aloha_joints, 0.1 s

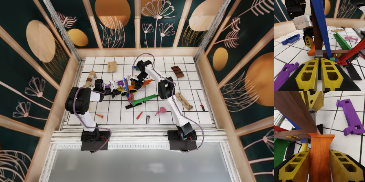R joints 30 153 142 -81 -45 -77, 381 42 57, -37 61 -70, 92 32 -20, 38. L joints -5 102 34 35 61 29, 338 126 94, 32 -91 -26, -94 -33 0, 3. Camera -182 3 951, 51 1 -86, -1 -100 -1
[-0.091, 1.784, 0.600, 0.618, 1.070, 0.514, 0.03, 0.530, 2.677, 2.479, -1.406, -0.792, -1.338, 0.41]

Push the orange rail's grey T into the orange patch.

[-0.092, 1.784, 0.604, 0.614, 1.077, 0.516, 0.03, 0.527, 2.661, 2.463, -1.418, -0.796, -1.344, 0.52]
